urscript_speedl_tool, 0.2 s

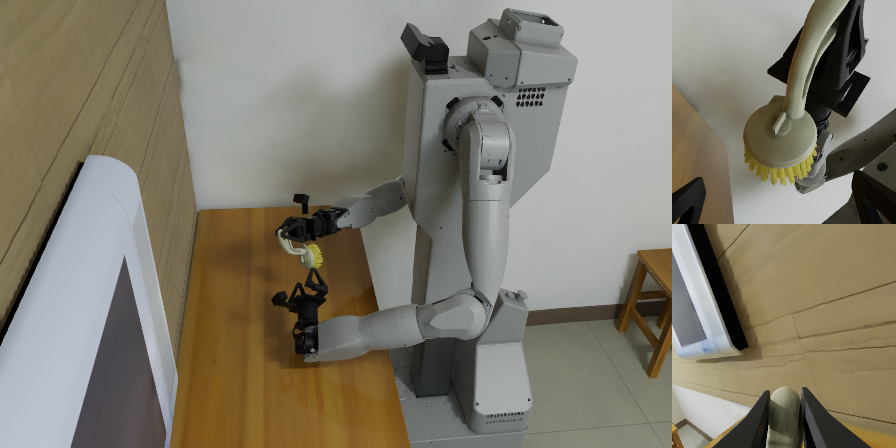R -157 1053 1490, -67 -28 -69, -74 32 59, 19. L -86 1177 1437, -6 -33 94, 52 -82 -26, 89. Camera 1343, 0 56 83, 100 0 0

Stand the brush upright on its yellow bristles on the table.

speedl(in_tool([0.001, -0.001, 0.000, 0.00, 0.00, 0.00]), a=5) # right
rq_move(255) # right
speedl(in_tool([0.000, 0.001, 0.098, 0.01, 0.01, -0.07]), a=5) # left
rq_move(2) # left
